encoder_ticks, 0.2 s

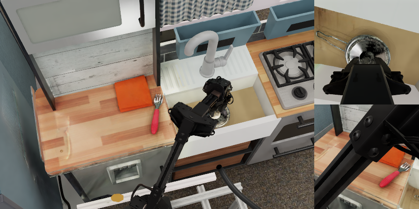R joints -45 43 -5 1 52 -61, 291 -282 -40, -2 1 -100, 25 -97 -2, 28. Camera -194 28 1100, 43 -11 -90, -24 -97 0
1539,2536,1988,2065,2640,1359,28

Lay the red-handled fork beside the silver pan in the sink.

1557,2427,2038,2068,2691,1436,29
